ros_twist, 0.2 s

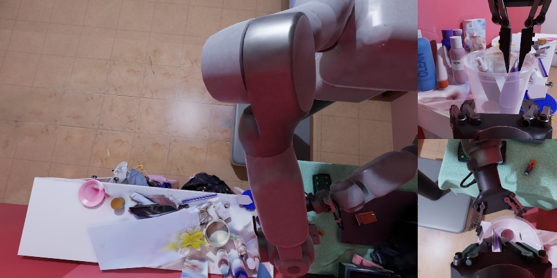R 482 -205 148, -4 21 -98, 98 21 0, 15. L 508 -213 73, 41 -84 -35, -90 -44 0, 81. Camera 359 -438 879, -16 -1 -99, -9 100 0

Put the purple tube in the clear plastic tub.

right_twist: {linear: {x: 0.003, y: -0.005, z: 0.003}, angular: {x: 0.00, y: -0.01, z: -0.02}}
right_gripper: {position: 0.000}
left_twist: {linear: {x: 0.000, y: 0.000, z: 0.000}, angular: {x: 0.00, y: 0.00, z: 0.00}}
left_gripper: {position: 0.068}
